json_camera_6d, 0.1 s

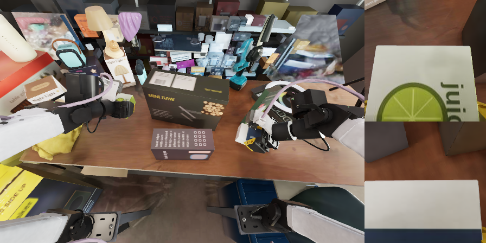R 251 53 478, -52 20 83, 41 -79 45, 60. L -252 -69 533, 14 -21 97, 98 19 -10, 67. Camera 562, 2 -55 -84
{"right": {"position": [0.251, 0.053, 0.478], "rotation": [-0.748, -0.576, -0.329, 0.410, -0.792, 0.453], "gripper": 0.060}, "left": {"position": [-0.252, -0.069, 0.533], "rotation": [0.159, -0.959, -0.234, 0.977, 0.187, -0.101], "gripper": 0.067}}

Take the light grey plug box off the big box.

{"right": {"position": [0.262, 0.081, 0.513], "rotation": [-0.751, -0.577, -0.320, 0.387, -0.778, 0.494], "gripper": 0.058}, "left": {"position": [-0.257, -0.030, 0.560], "rotation": [0.180, -0.959, -0.219, 0.972, 0.208, -0.113], "gripper": 0.064}}
